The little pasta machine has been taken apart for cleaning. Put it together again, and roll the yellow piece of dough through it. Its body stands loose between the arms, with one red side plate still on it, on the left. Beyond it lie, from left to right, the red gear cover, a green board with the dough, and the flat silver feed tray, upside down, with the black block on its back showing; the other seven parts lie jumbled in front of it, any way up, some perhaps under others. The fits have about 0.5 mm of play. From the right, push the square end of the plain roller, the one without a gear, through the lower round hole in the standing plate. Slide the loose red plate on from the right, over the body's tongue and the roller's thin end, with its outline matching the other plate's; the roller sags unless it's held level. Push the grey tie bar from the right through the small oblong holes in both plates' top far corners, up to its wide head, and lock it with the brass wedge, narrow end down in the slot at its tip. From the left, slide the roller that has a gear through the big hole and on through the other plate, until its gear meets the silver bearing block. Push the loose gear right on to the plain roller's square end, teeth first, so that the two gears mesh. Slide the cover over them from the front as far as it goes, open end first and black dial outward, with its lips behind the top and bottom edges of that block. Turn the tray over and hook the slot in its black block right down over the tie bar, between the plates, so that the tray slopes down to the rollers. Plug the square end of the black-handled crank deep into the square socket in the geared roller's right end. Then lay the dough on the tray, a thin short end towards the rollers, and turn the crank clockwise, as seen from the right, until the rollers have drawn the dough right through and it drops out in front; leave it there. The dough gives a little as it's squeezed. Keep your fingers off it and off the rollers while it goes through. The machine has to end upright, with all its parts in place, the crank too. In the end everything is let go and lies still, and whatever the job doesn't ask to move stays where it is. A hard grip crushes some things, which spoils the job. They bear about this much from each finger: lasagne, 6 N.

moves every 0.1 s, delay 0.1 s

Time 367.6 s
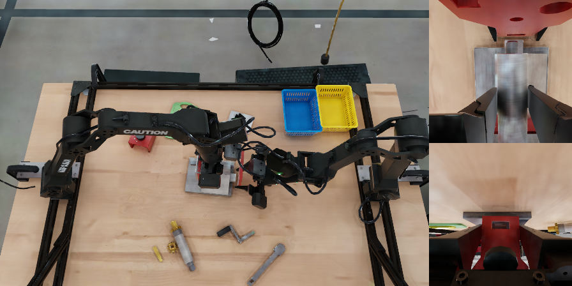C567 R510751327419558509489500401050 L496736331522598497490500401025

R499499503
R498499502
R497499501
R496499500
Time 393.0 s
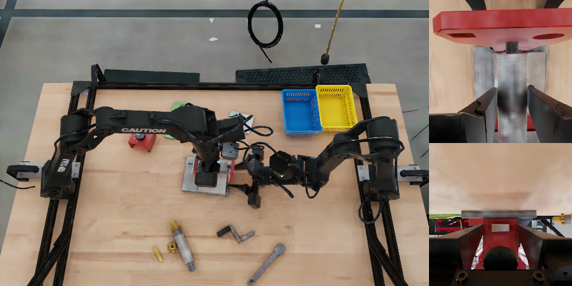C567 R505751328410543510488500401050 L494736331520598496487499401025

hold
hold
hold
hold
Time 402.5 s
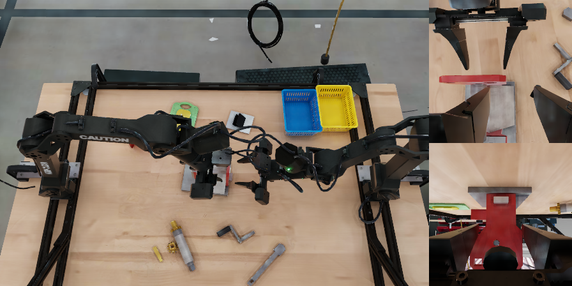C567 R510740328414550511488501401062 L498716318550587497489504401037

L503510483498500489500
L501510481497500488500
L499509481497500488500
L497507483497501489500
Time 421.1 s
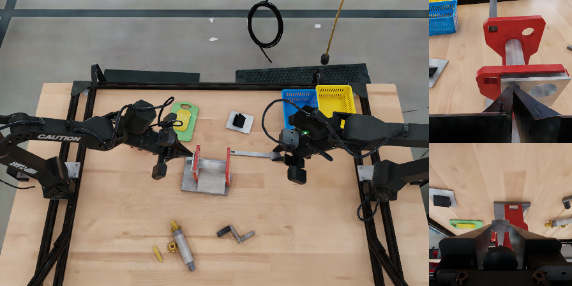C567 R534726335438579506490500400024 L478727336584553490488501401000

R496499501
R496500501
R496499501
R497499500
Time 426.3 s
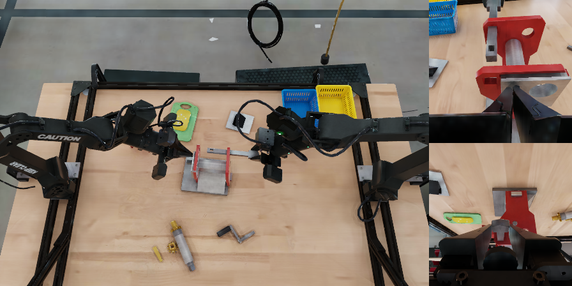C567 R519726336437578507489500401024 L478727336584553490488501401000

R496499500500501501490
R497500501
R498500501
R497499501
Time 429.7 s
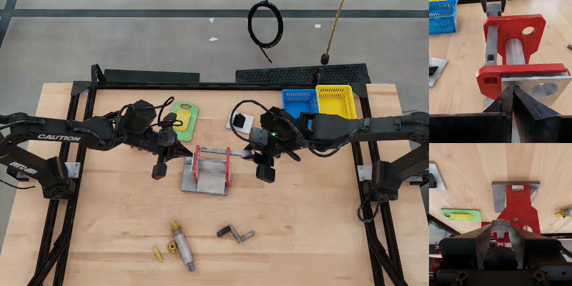C567 R515727337435576508488501401024 L478727336584553490488501401000

R499500501
R498500501
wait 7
R501500500500499500490
R502500500
R502500500
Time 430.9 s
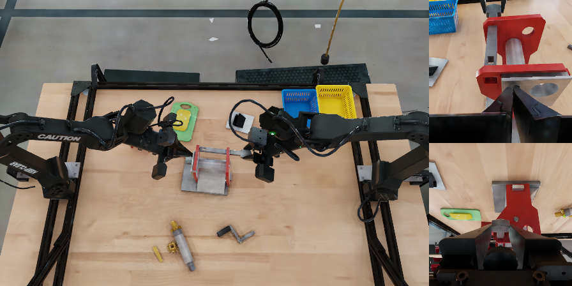C567 R514727337435576508489501401024 L478727336584553490488501401000

hold
R499500500
R498500500
hold
R499500500
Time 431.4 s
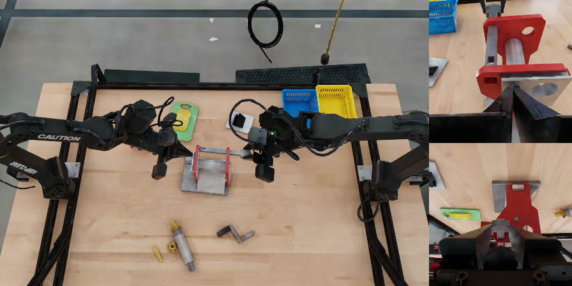C567 R514727337435576507489501401024 L478727336584553490488501401000

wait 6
R499500500
R498499500
R496499501
R500500500
R500500500
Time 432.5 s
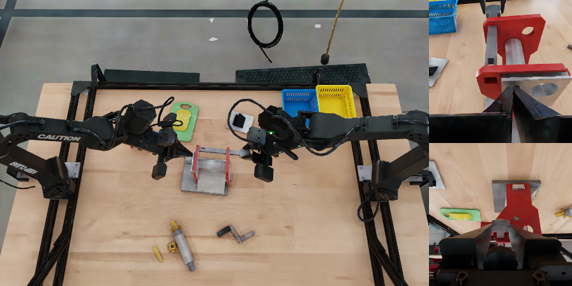C567 R514727337436576507489501401024 L478727336584553490488501401000

R500500500
R501499500
R501498499
R501499500
hold
R499501500
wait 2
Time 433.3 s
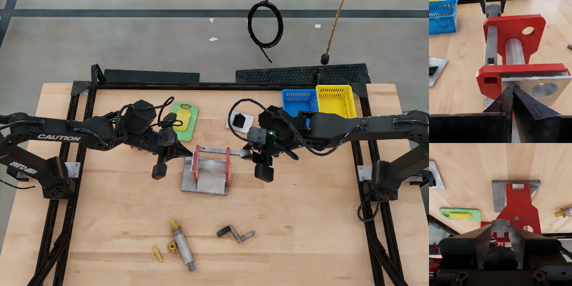C567 R514727337436576507489500401024 L478727336584553490488501401000

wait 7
R502500500
R503501500500499500490
R503500500
hold
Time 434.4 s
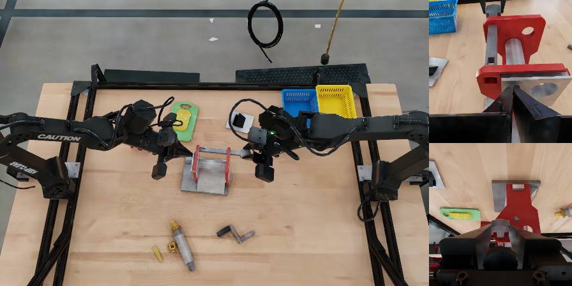C567 R514727337435576507490500401024 L478727336584553490488501401000

hold
R499500499
R497499499
R498500500
R498500501
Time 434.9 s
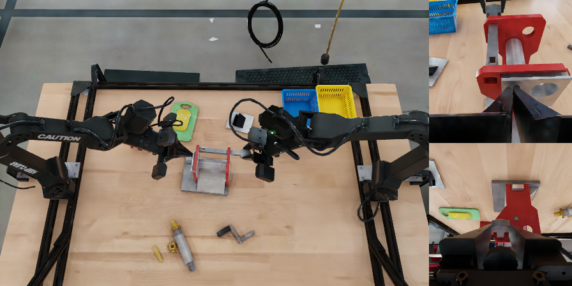C567 R514727337435576507490501400024 L478727336584553490488501401000

hold
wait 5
R501500500
R502500500500501500490
R503500500
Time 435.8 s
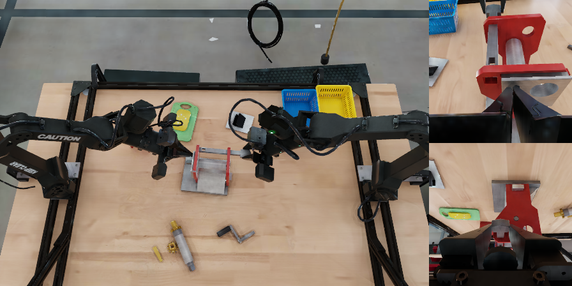C567 R514727337435576507490501400024 L478727336584553490488501401000

R503500499500501501490
R502501499
hold
hold
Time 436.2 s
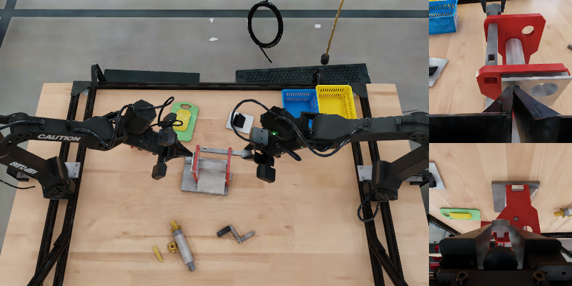C567 R515727337435575507489500401024 L478727336584553490488501401000

R499500500
R498500500
R498500500
R498500500
R499500500
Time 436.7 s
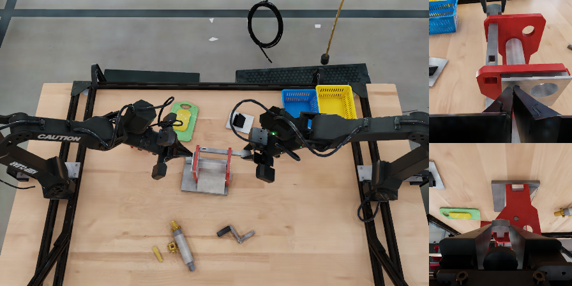C567 R514727337435575507489500401024 L478727336584553490488501401000

hold
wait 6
R498500501
R497500501
R497500500
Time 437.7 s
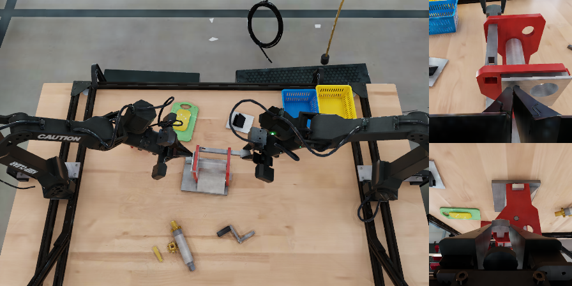C567 R514727337435576508489500401024 L478727336584553490488501401000

R500500500
R500500500
R500499500
hold
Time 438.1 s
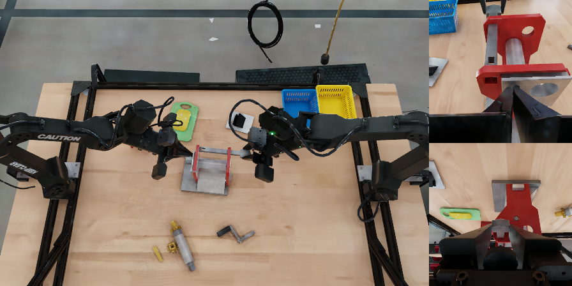C567 R514727337435576508489500401024 L478727336584553490488501401000

hold
R501500500
R502500499
R503500500500500499490
R502499500
hold
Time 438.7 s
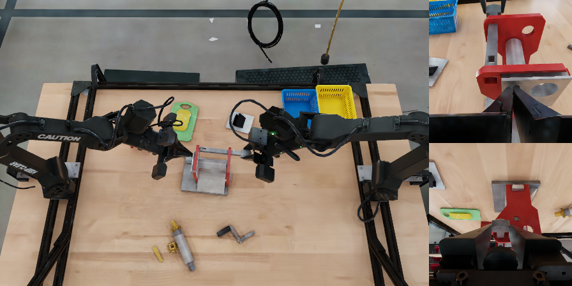C567 R514727337435576507489500401024 L478727336584553490488501401000

R499499500
R498500500
R498500501
R498499500
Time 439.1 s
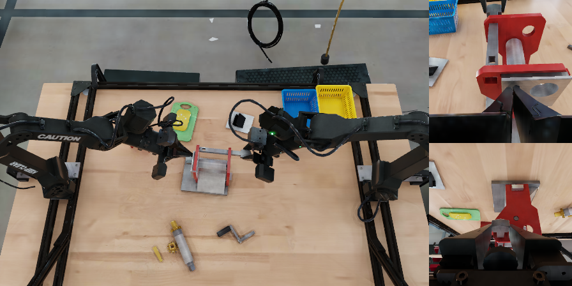C567 R514727337435576507489500401024 L478727336584553490488501401000

hold
hold
hold
hold
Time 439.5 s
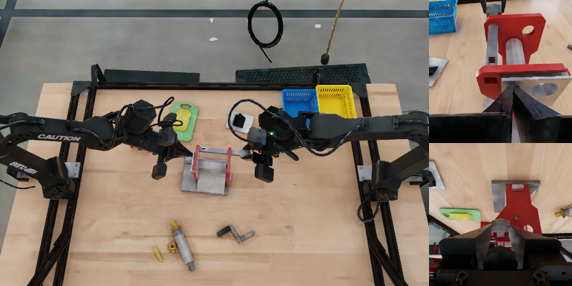C567 R514727337436576507489500401024 L478727336584553490488501401000

hold
hold
R501500500
R502500500
R502500500500501500490
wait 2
R500500500
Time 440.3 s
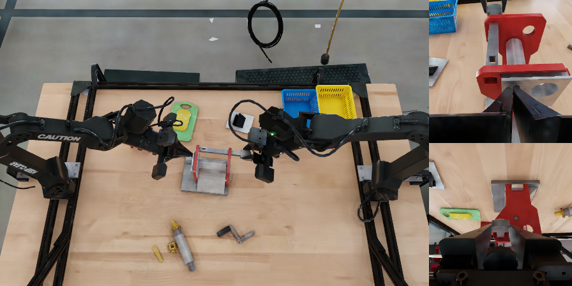C567 R514726337436576508489500401024 L478727336584553490488501401000

R499500501
hold
R498499500
hold
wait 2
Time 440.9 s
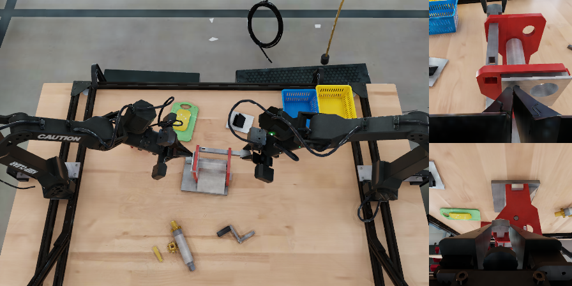C567 R514726337436576508489500401024 L478727336584553490488501401000

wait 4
R500500500
R502500499500501499490
R503500499
hold
hold
hold
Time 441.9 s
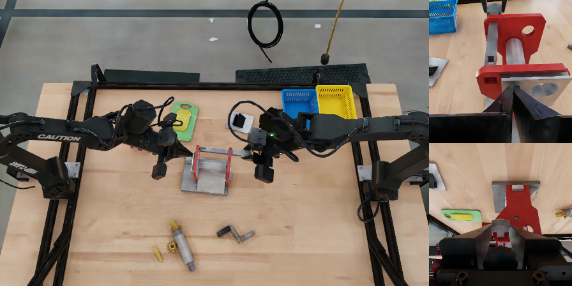C567 R514726337437577509487501401024 L478727336584553490488501401000

R499500500
R498500500
hold
hold
R499500501
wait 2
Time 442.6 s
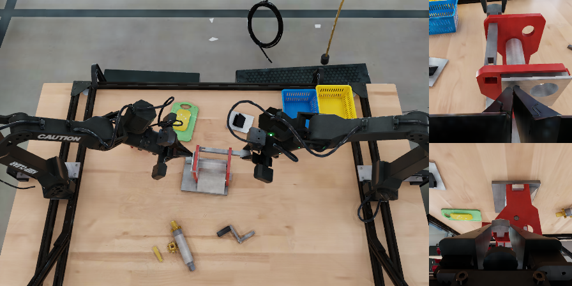C567 R514726337437577509487501401024 L478727336584553490488501401000

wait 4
R498500500
R497499500
R497500500
R497500501
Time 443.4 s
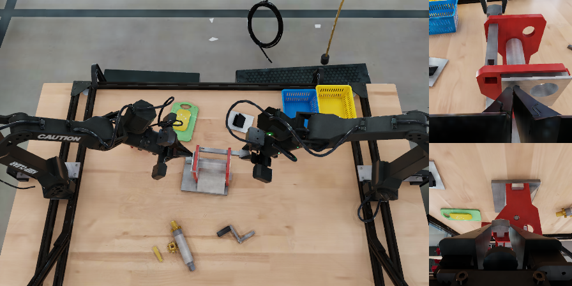C567 R513726337437577508488501401024 L478727336584553490488501401000

R497500501
R497500500
R497500501
R497500500
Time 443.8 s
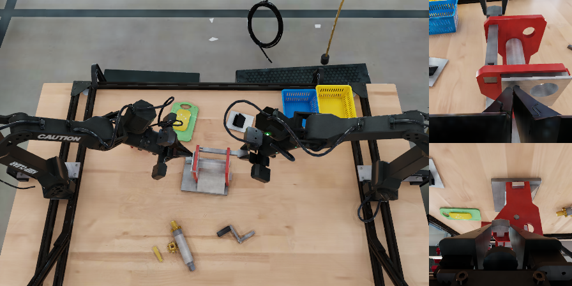C567 R512726337437577508488501401024 L478727336584553490488501401000

R497500500
R497500501
R497500501
R497500501
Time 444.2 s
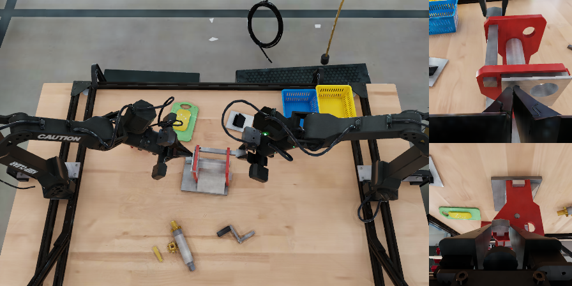C567 R511726337437577508488501401024 L478727336584553490488501401000

R497500501
R498500500
R498500500
R497500501
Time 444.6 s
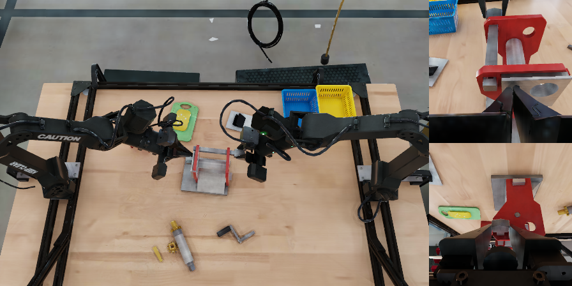C567 R510726337437577508488501401024 L478727336584553490488501401000

R497500501
R497500500
R497500500
R497500501
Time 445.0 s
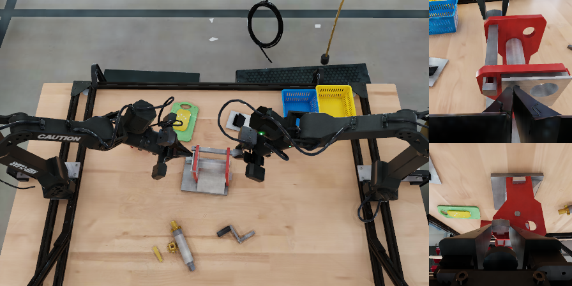C567 R508726337437577508488501401024 L478727336584553490488501401000

R498500500
R498500501
R497500501
R496500501
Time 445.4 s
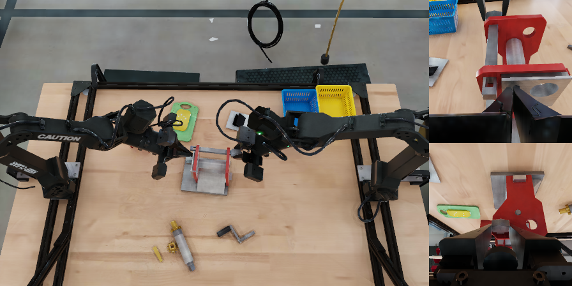C567 R507726337437577508488501401024 L478727336584553490488501401000

R497500500
hold
hold
R500500500
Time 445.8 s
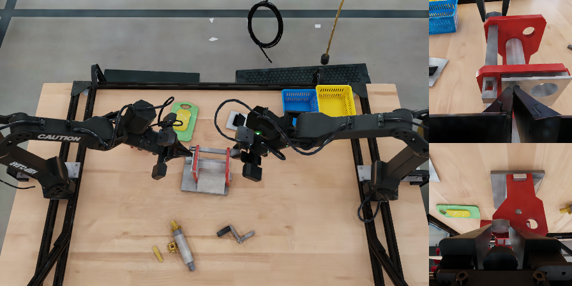C567 R507726338437577508488501401024 L478727336584553490488501401000

R500500500
hold
hold
R499501500
R498501500
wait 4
R499500500500500500514
R499500500500500500509
R498501500500500500507
R500501500
hold
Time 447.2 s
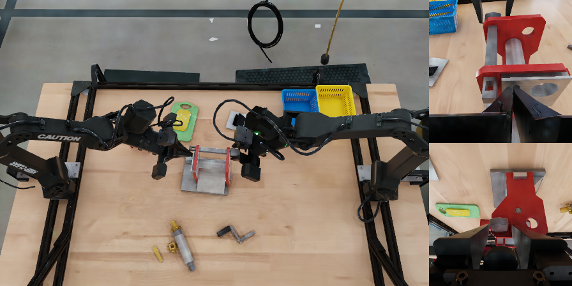C567 R506726338437577508488501401033 L478727336584553490488501401000

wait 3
R506489499
R512477499
R512469499
R509468499
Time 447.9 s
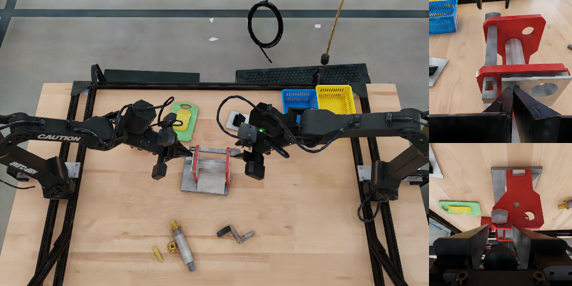C567 R509721337437577509487501401033 L478727336584553490488501401000

R505480499
R501493499
hold
hold
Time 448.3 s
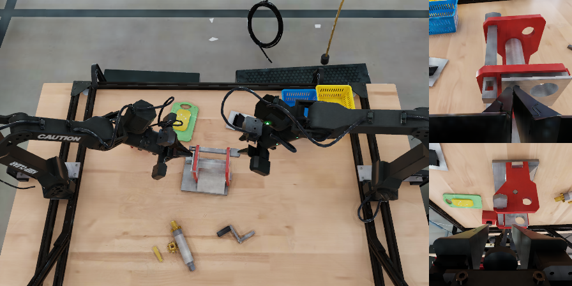C567 R510714337437577509487501401033 L478727336584553490488501401000

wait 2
R501503499
R503508497500500503500
R506517494501500505500
R510523490502500507500
R514526488502500508500
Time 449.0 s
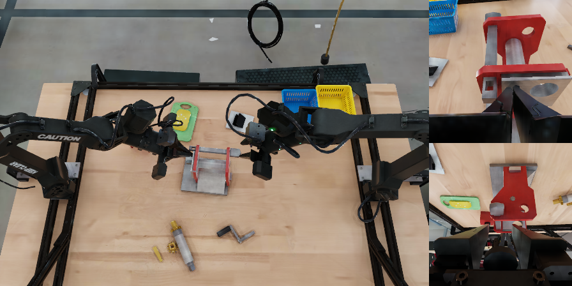C567 R512719335433574509488501401033 L478727336584553490488501401000

R516526488501500509500
R517523489501499508500
R515519491501499506500
R510511495500500504500
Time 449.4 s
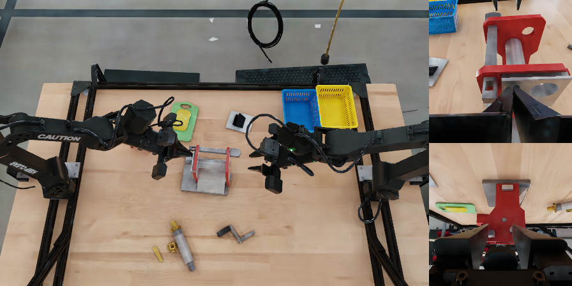C567 R518728331425566509489501401033 L478727336584553490488501401000

R504504498
hold
hold
hold
